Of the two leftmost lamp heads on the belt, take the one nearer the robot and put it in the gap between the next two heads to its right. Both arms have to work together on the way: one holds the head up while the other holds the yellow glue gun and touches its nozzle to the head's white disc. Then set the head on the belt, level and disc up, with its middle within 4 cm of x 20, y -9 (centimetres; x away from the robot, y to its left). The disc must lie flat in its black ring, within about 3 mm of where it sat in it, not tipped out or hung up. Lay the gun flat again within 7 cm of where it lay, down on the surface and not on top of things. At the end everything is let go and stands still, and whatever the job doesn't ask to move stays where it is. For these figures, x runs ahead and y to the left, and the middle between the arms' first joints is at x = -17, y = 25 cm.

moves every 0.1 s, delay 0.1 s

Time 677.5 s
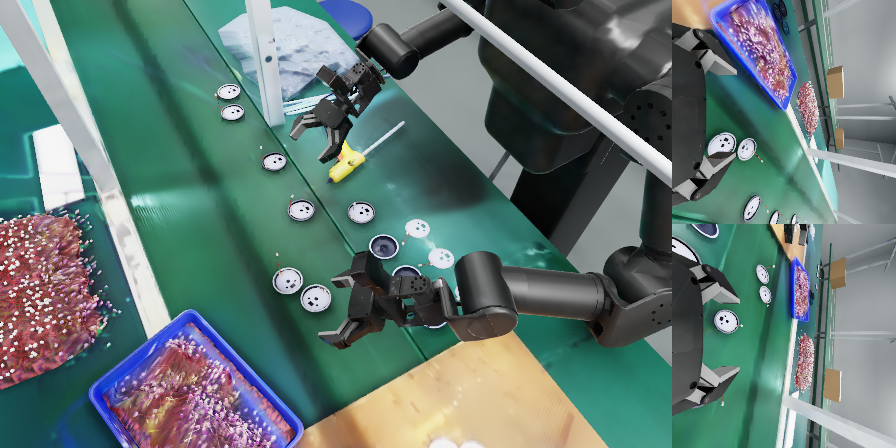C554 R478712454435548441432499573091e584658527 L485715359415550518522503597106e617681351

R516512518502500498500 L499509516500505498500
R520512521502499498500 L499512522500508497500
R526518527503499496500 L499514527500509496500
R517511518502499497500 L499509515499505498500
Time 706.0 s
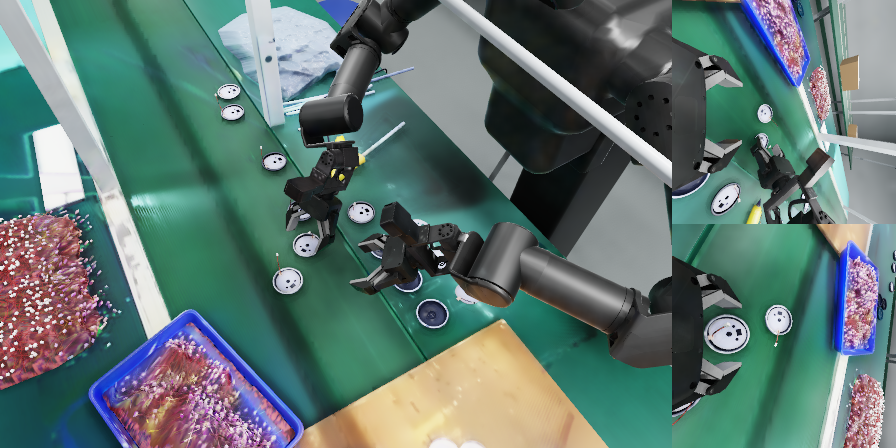C554 R476740410462582457425500566082e522668508 L503715380420557516520500598081e621669332

R502507500
R502508500
R502508500
R501506501
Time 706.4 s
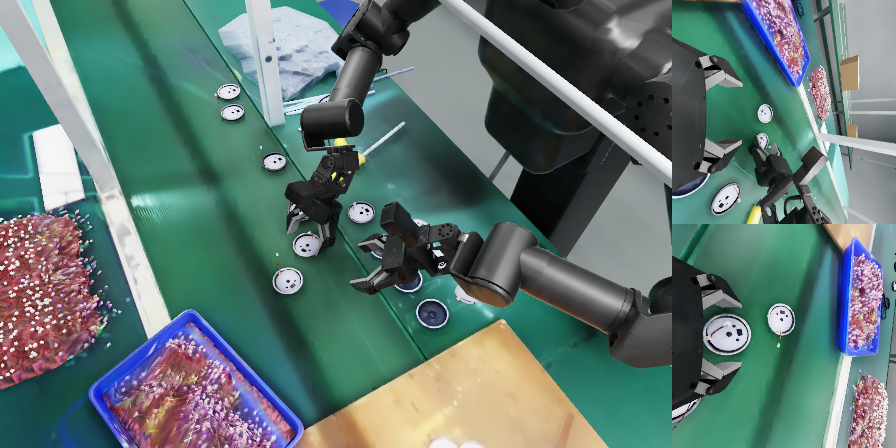C554 R476743410462582457425500566082e522668507 L503715380420558516520500598081e621669332

R501505501
R501505501
R502504500500500500494
R502502500500500500494
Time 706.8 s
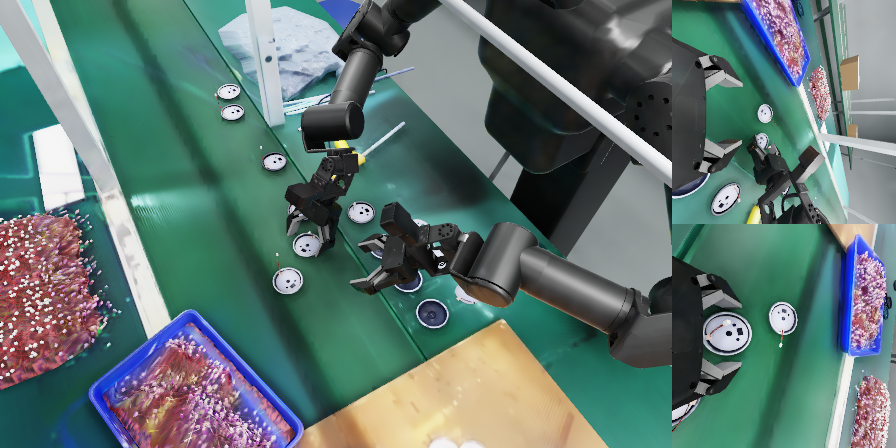C554 R476744410462582457425500566081e522669507 L503715380420558516520500598081e621669332

R502501500500500500489
R501501500500500500489
R501501500500500500489
R501501500500500500489
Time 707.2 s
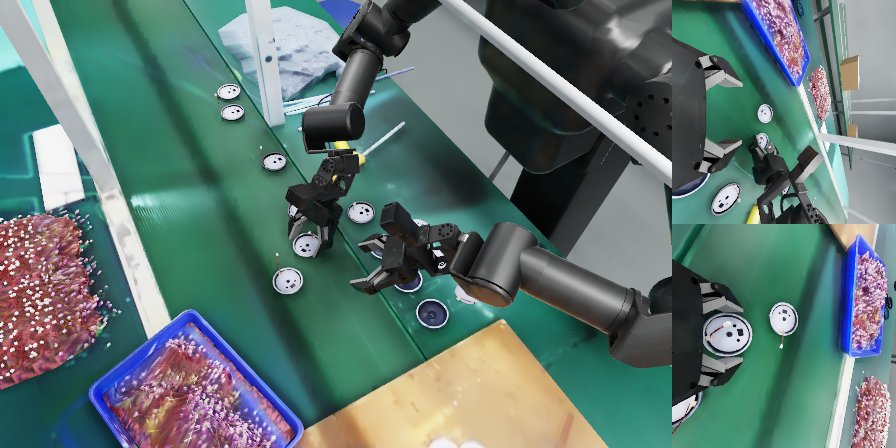C554 R476745409462582456425500566067e522669507 L503715380420558516520500598081e621669332

R500501501500500500489
R500500501500500500494
R501501501500500500494
R501501501500500500494
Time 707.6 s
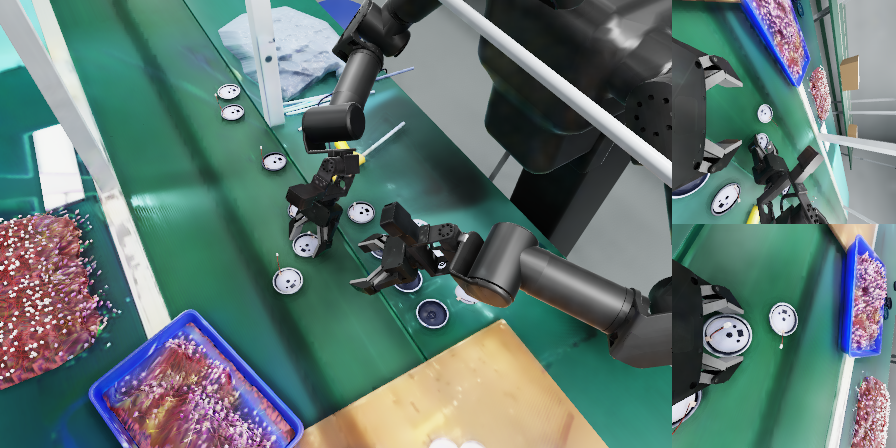C554 R476745409462581456425500566066e522669507 L503715380420558516520500598081e621669332

R501501501500500499504
R501501501
hold
R500489501500500500490
R500478501
R495458504500498501490
